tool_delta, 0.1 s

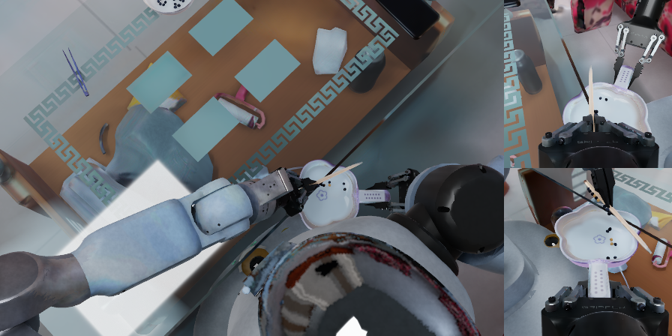R 246 1260 176, -70 71 0, 1 0 100, 28. L 126 1207 196, 59 76 27, 41 0 -91, 4. Camera 1219, 0 98 19, 100 0 0

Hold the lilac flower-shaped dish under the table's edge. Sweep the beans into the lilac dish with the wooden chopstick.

R515481514500501500472 L498509500500500500496
